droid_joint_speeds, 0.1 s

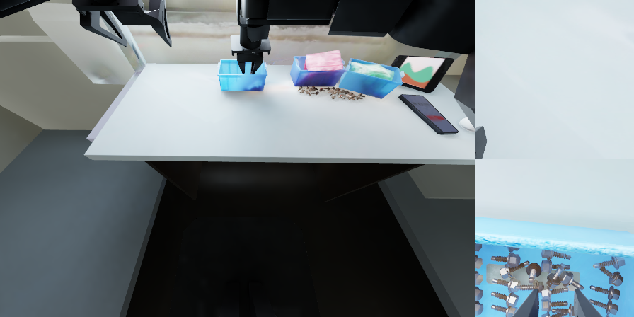R joints -97 7 100 -71 -110 -57 69, 673 -9 34, 16 2 -99, 8 -100 -1, 23. L joints 99 -46 -84 111 80 64 -84, 596 228 150, 47 1 -88, 0 -100 -1, 99. Torso joints 200. Base. Camera 218 24 273, 50 0 -87, 0 -100 0

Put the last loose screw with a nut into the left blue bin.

[0.00, -0.03, 0.00, 0.01, 0.00, 0.01, 0.00, 0.77, 0.00, 0.00, 0.00, 0.00, 0.00, 0.00, 0.00, 0.01, 0.000, 0.000, 0.000, 0.00]
